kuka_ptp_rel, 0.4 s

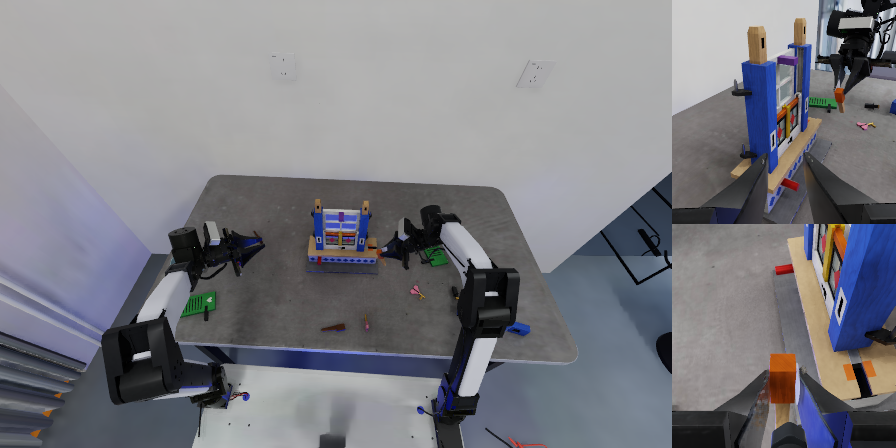R joints 6 111 92 -58 -50 -70, 395 -137 154, 4 77 -63, 99 -12 -9, 15. L joints 17 78 47 1 76 30, 342 229 243, 49 -86 -14, -87 -49 1, 22. Camera -105 -5 890, 64 3 -77, 5 -100 1

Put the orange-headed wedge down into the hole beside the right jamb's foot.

R: PTP_REL {A1 -1.57, A2 9.06, A3 7.96, A4 0.45, A5 -10.62, A6 -4.87}
R: GRIP(0.0)
L: GRIP(23.2)
